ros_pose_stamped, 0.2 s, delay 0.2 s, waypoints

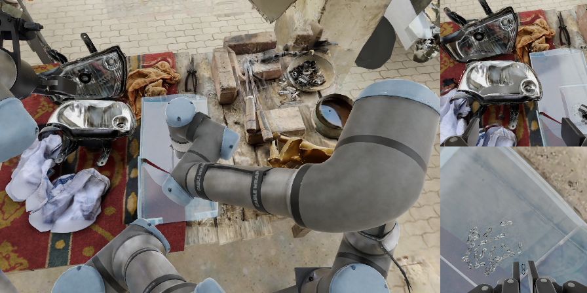R 398 98 37, 1 0 -100, -64 -77 -1, 13. L 377 363 429, 49 0 -87, -2 -100 -1, 88. Camera -38 17 923, 50 -2 -87, -1 -100 2
right_pose: {position: {x: 0.3977, y: 0.0976, z: 0.0370}, orientation: {x: -0.940, y: 0.341, z: -0.007, w: 0.002}}
right_gripper: {position: 0.0126}
left_pose: {position: {x: 0.3775, y: 0.3629, z: 0.4294}, orientation: {x: -0.967, y: 0.011, z: -0.254, w: 0.005}}
left_gripper: {position: 0.0875}

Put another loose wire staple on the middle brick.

right_pose: {position: {x: 0.3977, y: 0.0974, z: 0.0347}, orientation: {x: -0.940, y: 0.341, z: -0.011, w: 0.000}}
right_gripper: {position: 0.0002}
left_gripper: {position: 0.0876}
